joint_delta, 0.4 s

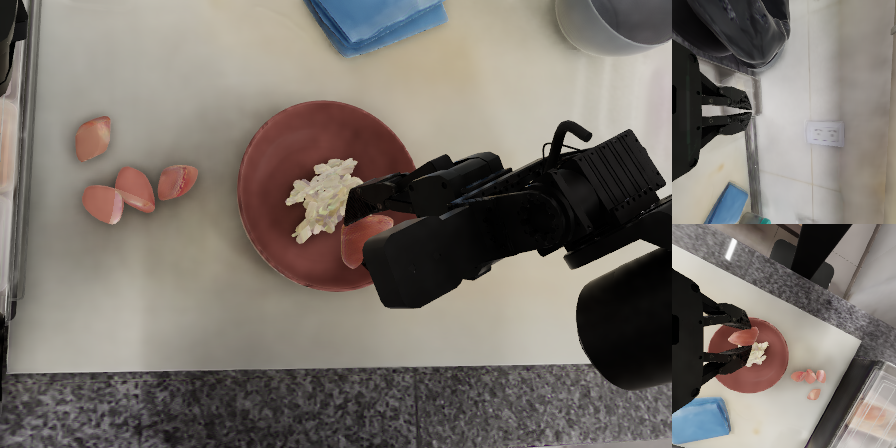R joints -43 -46 85 -144 37 69 75, 255 -71 76, 5 21 -98, 92 38 13, 29. L joints 19 9 5 -138 8 40 -6, 487 231 188, 95 -13 -28, -14 -99 -2, 4. Camera 147 193 716, 17 -35 -92, -6 -94 34

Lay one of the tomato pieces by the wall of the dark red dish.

R532500495525495482470515 L500500500500500500500499
